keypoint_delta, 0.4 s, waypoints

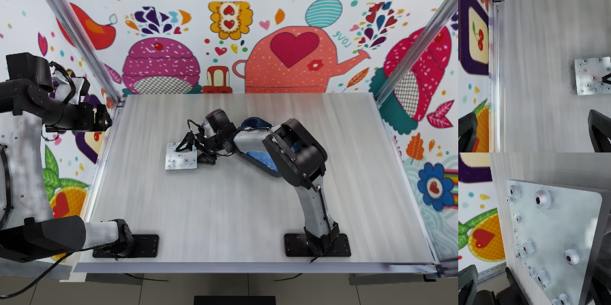R -157 779 431, -85 51 -7, 51 86 1, 98. L -379 531 395, 1 89 46, 100 -1 0, 98. Camera 838, -1 87 49, 100 1 0

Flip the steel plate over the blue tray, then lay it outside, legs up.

R499496503499500503499500505 L500500500
